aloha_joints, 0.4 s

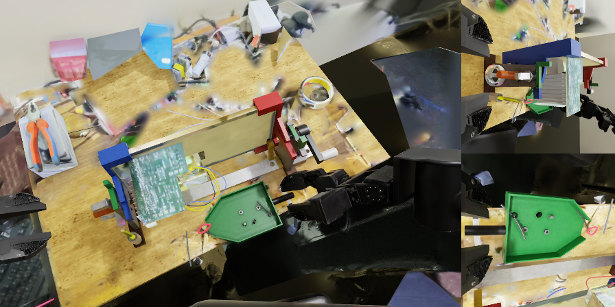R joints -66 -74 103 -122 -11 13 21, 351 -160 44, 24 55 -80, 91 15 38, 36. L joints 78 95 45 -84 61 -29 -65, 371 347 181, 15 -85 -50, -99 -17 0, 49. Camera 157 24 823, 40 -9 -91, -21 -98 0
[1.353, 1.650, 0.787, -1.463, 1.062, -0.501, -1.140, 0.59, -1.147, -1.293, 1.799, -2.134, -0.194, 0.222, 0.361, 0.44]

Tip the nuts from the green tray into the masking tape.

[1.353, 1.650, 0.787, -1.463, 1.062, -0.501, -1.140, 0.60, -1.125, -1.215, 1.807, -2.077, -0.191, 0.243, 0.332, 0.00]
